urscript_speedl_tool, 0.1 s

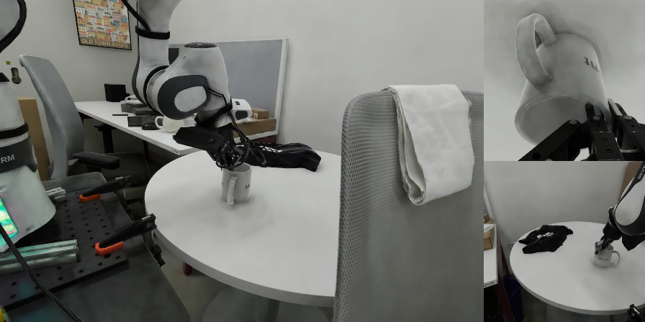R -27 268 664, 18 93 32, -85 -2 53, 11. Camera 342, 2 34 94, 100 -6 0

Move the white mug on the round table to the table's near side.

speedl(in_tool([0.009, 0.002, 0.014, 0.00, 0.00, 0.00]), a=5)
rq_move(255)
